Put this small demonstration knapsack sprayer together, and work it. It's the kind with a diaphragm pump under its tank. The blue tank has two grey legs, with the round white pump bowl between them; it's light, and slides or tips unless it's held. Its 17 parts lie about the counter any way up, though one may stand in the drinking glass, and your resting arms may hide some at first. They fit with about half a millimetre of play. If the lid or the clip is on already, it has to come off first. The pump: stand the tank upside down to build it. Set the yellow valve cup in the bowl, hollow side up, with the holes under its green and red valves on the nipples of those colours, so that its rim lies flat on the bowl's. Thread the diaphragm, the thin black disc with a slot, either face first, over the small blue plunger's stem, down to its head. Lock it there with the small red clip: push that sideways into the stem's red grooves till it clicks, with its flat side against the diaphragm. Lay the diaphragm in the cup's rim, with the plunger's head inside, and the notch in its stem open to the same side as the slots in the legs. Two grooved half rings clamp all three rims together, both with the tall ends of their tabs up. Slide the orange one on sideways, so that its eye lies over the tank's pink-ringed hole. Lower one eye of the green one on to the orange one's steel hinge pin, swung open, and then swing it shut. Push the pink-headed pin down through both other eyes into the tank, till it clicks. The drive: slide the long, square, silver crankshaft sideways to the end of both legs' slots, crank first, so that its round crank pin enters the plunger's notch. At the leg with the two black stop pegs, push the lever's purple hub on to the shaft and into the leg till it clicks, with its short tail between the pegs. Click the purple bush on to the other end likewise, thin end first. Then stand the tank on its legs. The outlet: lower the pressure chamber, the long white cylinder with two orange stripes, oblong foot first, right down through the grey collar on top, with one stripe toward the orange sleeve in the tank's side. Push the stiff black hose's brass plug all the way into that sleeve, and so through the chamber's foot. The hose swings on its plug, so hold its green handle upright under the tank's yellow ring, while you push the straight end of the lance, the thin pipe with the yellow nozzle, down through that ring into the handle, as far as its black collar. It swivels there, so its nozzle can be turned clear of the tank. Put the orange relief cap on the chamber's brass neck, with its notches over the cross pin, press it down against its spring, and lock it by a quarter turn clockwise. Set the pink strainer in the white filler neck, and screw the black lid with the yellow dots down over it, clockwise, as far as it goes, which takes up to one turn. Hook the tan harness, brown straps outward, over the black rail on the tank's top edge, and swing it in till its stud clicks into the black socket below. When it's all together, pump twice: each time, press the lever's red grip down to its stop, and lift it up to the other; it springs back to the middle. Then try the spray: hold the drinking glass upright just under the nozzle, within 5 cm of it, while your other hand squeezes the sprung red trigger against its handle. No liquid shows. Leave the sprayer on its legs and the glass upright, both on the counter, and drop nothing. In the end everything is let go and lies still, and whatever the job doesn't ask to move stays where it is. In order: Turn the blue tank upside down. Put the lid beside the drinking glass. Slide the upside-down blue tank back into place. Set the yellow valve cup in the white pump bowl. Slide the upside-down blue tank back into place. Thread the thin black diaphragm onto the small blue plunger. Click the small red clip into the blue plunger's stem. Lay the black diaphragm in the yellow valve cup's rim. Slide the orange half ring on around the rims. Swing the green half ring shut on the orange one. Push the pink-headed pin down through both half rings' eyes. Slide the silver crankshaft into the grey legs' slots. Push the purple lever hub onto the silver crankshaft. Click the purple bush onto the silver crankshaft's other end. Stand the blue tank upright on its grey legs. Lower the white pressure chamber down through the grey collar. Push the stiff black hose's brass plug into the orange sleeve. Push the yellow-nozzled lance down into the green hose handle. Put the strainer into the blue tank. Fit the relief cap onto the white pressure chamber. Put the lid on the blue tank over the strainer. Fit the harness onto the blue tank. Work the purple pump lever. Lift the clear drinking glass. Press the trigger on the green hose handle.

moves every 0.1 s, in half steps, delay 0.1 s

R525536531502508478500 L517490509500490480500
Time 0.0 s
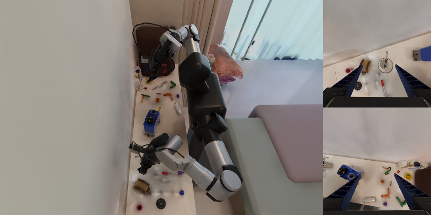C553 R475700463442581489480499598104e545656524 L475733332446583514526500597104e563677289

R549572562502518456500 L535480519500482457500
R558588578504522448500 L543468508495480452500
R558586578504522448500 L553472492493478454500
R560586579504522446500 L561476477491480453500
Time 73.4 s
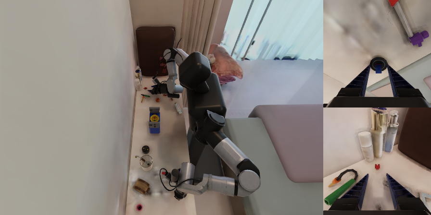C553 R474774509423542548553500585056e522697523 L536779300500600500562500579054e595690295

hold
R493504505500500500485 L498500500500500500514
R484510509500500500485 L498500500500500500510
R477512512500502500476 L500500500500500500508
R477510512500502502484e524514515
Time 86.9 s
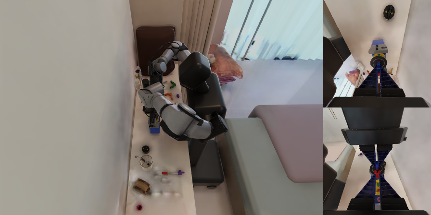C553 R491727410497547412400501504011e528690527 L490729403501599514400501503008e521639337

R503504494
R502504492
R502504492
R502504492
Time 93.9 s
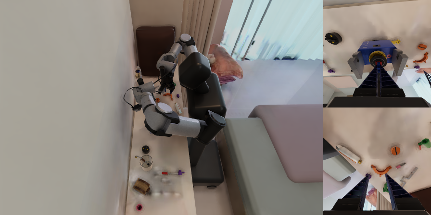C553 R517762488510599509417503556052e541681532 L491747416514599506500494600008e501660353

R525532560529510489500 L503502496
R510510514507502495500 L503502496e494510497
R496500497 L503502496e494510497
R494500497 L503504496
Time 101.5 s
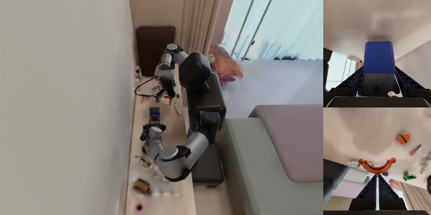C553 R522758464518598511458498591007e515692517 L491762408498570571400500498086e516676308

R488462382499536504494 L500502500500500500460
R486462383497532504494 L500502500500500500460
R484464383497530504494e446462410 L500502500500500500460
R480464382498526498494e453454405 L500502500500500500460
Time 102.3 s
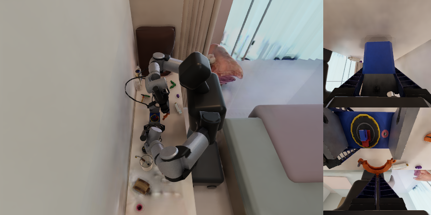C553 R514746418525597501496500600007e495686482 L491762408498570571400500498076e516676308

R459552482e497500483
R475540501
R494510499
hold
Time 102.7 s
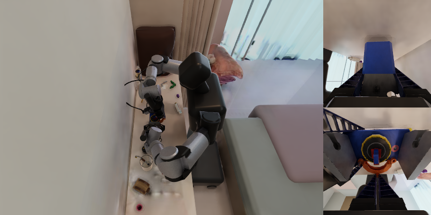C553 R509752416526597502497499600007e494686477 L491762408498570571400500498076e516676308

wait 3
R494502499
R488504500
R489504502
R495502503e500492498
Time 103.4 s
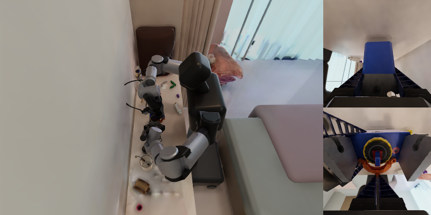C553 R507752415526597501497500600007e494686477 L491762408498570571400500498076e516676308

R491502502e501486496
R484500501
R480500500
R482500501
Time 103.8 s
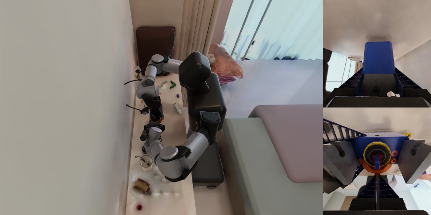C553 R505752415526597501497500600008e494684477 L491762408498570571400500498076e516676308

R482502501
R480500500e502480492
R484500501e501476494
R484500501
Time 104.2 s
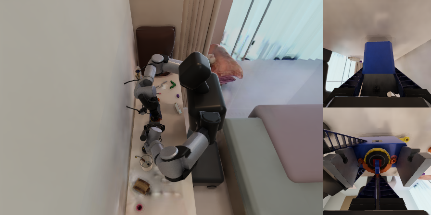C553 R501753415526597502497499600008e494683476 L491762408498570571400500498076e516676308

R494500501
R496500499
hold
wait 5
R498500500500502500514 L500502500498500500524
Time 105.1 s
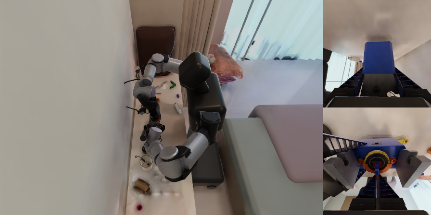C553 R501753416526596502497499600008e494682475 L490762408498570571400500497076e516676308

R498500500500502500512 L500502500498500500524
R500500500500500498509 L500500500500500500520
hold
hold
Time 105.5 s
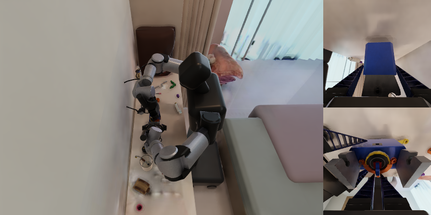C553 R500753415526597501498499600018e494682475 L491763408498571571400500498098e516675308

R504500503
R504500503
R504500503 L501474476
R504500503 L502450449
R495472503 L500458445498496500500
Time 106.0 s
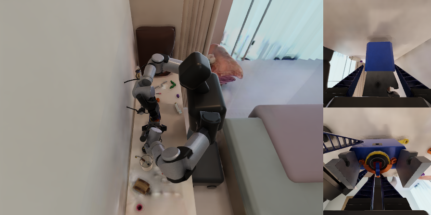C553 R500753415526596501498499600018e494681476 L491758403498571571400500497098e520674305

R487446502 L503480452496492497500
R513454529498530500500 L505530464500498500506
R546476560498560498500e534472619 L503570474506506503506
R568502592500580492508e562482663 L501554484
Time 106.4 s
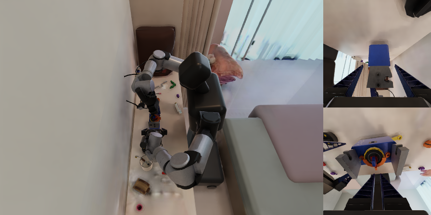C553 R502744421526596494521500598018e500677487 L491762395497570571400499497103e526674300

R575516606502590490508 L499518494
R562522620504596489509
R550520624506598489505
R539522628511602486507
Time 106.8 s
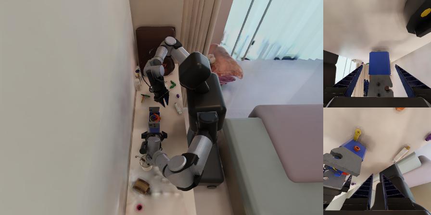C553 R512747444522595478580496560029e522672517 L491764395497570572400500497103e525678300

R535522627511602484505e680472579
R533526626514602480508e665468544
R535530625519600475506
R536538621523598466507
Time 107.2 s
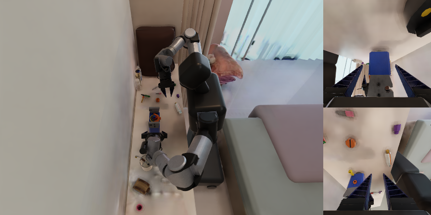C553 R518752470515595475597481488039e553666531 L491764395498570572400500497103e525678300

R536544621524596460505e551470491
R535544623526594460507e527468487
R534544629530598459505
R532540628534594470507
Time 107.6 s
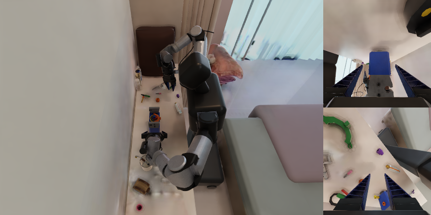C553 R523761495525594478558467425047e564661529 L491764395498570572400500497103e525678300

R534534629541590479505
R532528628549588489507
R532524628554586492505
R523512570529548495500e496476487
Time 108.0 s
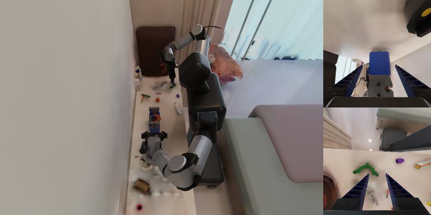C553 R529767523525597496495497400055e567657527 L491764395498570572400500497103e525678300

R511504516507512497500e491484492
R504500499
R504500499
R505502497
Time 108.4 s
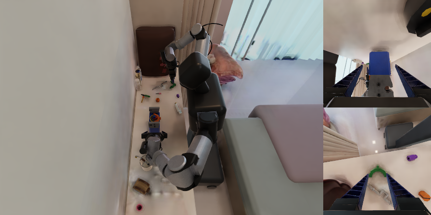C553 R530767525525597498490500401055e566654526 L491764395498570572400500497103e525678300

R505502497
R505500497
R503500496
R503500496
R505500497
R505502497
R505502497
R505500497
R505500497
R505500497
R507510495498500500484 L497514514
R511520496498500500484 L495528527496500499500
R513526496500500498474 L499540536
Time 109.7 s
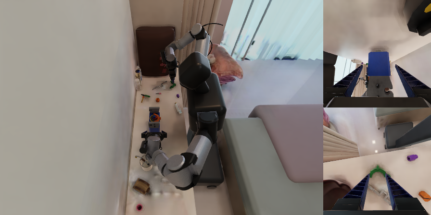C553 R530769525525597497490500401041e566655526 L491767398498570571400500497103e522679302

R513526494500498498482 L496542540
R515534495498498498490 L500536531500500500482
R517542495 L502528521500500498482
R513532496 L500516508500500498489
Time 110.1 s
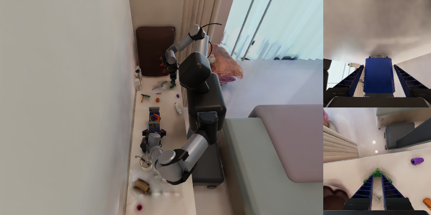C553 R533776525526597498491500400023e564657528 L490774404498571571400500497087e515683307

R509518498 L500506502
R504506499 L498502498500500500460
R502502498 L500500498500500500460
L500500498500500500460
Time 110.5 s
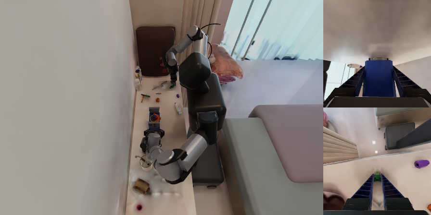C553 R533778525526597498491500400023e563658528 L490775405498571571400500497076e514684307

L500500498500500500460
L500500498500500500460
R502502498500500500477
R502500498500500500477
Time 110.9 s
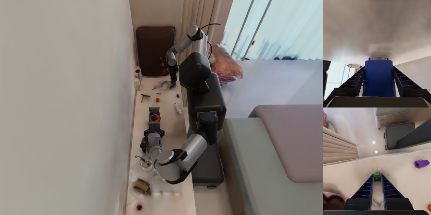C553 R533778525526597498491500400011e563658528 L490775405498571571400500497076e514684307

R502500498500500500490
R502500498500502500494
R502500500500500500494
R502500500500500500494
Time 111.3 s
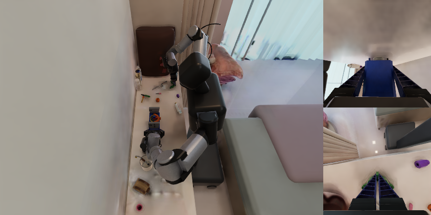C553 R533778525526597498490500400008e563658528 L490775405498571571400500497076e515684307

hold
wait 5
R499468496498496500494
R495436493498492502493
R470424464494458509494
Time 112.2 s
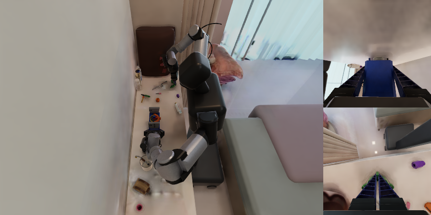C553 R534771524526597497493499400008e565656527 L490775405498571571400500497076e515684307

R452426434489424512494
R439428413485406515494
R436428408484400519494e503490493
R437430404486398520494e492496498
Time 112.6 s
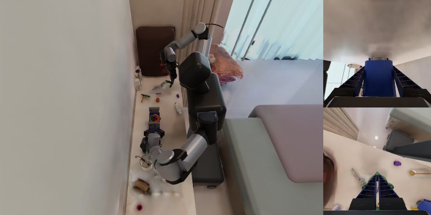C553 R523757508515599500554492416007e568653525 L490775404498571571400500497076e515684307

R439434405488398518494
R438444397490398519494
R439450393496400520494
R444456387500398522494
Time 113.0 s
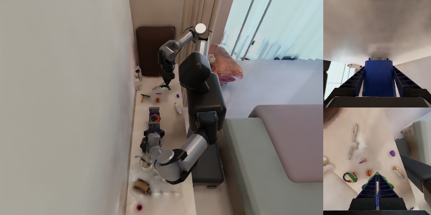C553 R511745488503600501597498475007e559659527 L490775404498571571400500497076e515684307

R445460384501398525494
R447462382502398523494
R446462380502398523494e334600462
R448466378504400523494e342578433
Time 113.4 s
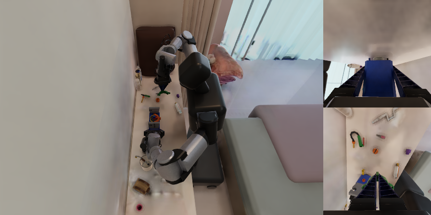C553 R500738464486599499587513548007e533674525 L490775404498571571400500497076e515684307

R455470375504404521494
R461478374507404518494
R463482373509406516494
R465486377511408514494e425482390
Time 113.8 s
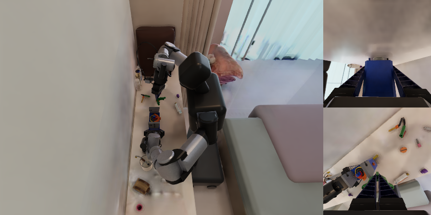C553 R491734437477597489532518593007e508683507 L490775404498571571400500497076e515684307

R464488379511408514494e445472394
R454502391514408513494
R448516402516404511494
R442536422517408507494
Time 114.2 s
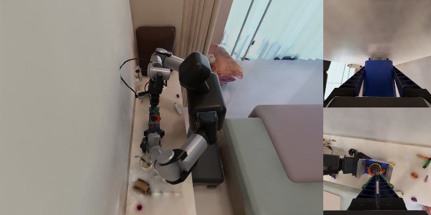C553 R482734415478596483461508592007e497682487 L490775404498571571400500497076e515684307

R439550435519412506494e485502430
R464566456512450502494e490506455
R490572469504486503494
R503548486
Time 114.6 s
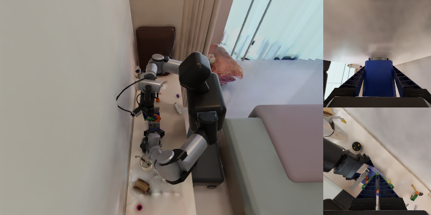C553 R474746404482597482428499569008e494684477 L490775404498571571400500497076e515684307

R505516497
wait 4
R498502498
R496506497498502498494
R498506500
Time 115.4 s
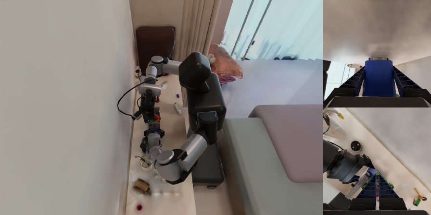C553 R475749404482597482428500569008e494687476 L490775404498571571400500497076e515684307

hold
R500506500
R500510500
R500512500e500492500
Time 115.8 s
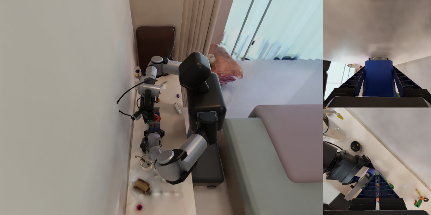C553 R474750404483597482428500569008e494687476 L490775404498571571400500497076e515684307

R500512500e500490500
R500506500
R502502500
hold
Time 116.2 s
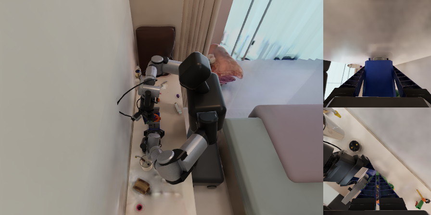C553 R474752404483597482428500569008e494686476 L490775404498571571400500497076e515684307

hold
R502508498502500502494
R502516498
R505514505502512500493
R508512514500526498493
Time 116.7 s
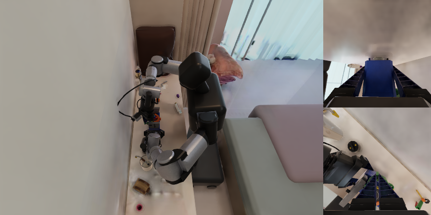C553 R474753404480597483431499573008e494687476 L490775404498571571400500497076e515684307

R508506520500538498493
R509504526500546500494
R507500526502548500493
R510500524502546500493
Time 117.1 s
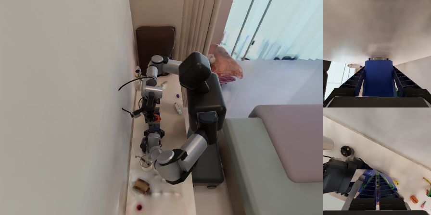C553 R476754409477597490458499591008e494686477 L490775404498571571400500497076e515684307

R510500520502540500494
R511500518500534500494
R510500514500528500493e502480502
R508500512500524500494e502476500
